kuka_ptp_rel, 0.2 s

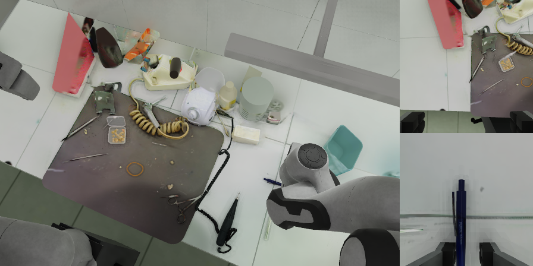R joints 0 29 15 -138 -28 165 -9, 447 -182 16, 0 0 -100, 100 7 0, 23. L joints 13 -34 21 -150 12 119 68, 308 553 337, 4 0 -100, 3 -100 0, 78. Camera 112 -33 1105, 33 14 -93, 39 -92 0

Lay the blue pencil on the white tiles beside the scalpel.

R: PTP_REL {A1 -2.06, A2 -3.05, A3 2.63, A4 -1.28, A5 1.83, A6 -2.02, A7 -1.71}
R: GRIP(24.7)
